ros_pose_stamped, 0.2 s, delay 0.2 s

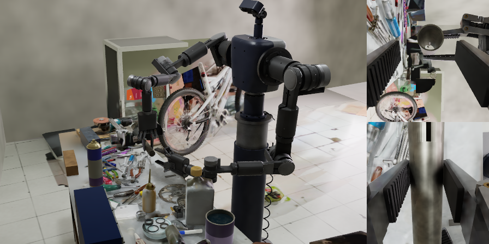R 535 -75 111, -3 -15 -99, -100 1 3, 30. L 515 22 106, 41 -91 -1, 1 -1 100, 55. Camera 994 1675 901, -32 -88 -34, -94 35 0
right_pose: {position: {x: 0.5347, y: -0.0751, z: 0.1110}, orientation: {x: 0.703, y: -0.707, z: 0.043, w: 0.064}}
right_gripper: {position: 0.0304}
left_pose: {position: {x: 0.5155, y: 0.0222, z: 0.1057}, orientation: {x: 0.695, y: 0.150, z: 0.148, w: 0.687}}
left_gripper: {position: 0.0545}

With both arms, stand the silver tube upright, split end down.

right_pose: {position: {x: 0.5346, y: -0.0750, z: 0.1110}, orientation: {x: 0.703, y: -0.707, z: 0.043, w: 0.064}}
right_gripper: {position: 0.0230}
left_pose: {position: {x: 0.5186, y: 0.0149, z: 0.1072}, orientation: {x: 0.695, y: 0.150, z: 0.149, w: 0.687}}
left_gripper: {position: 0.0558}
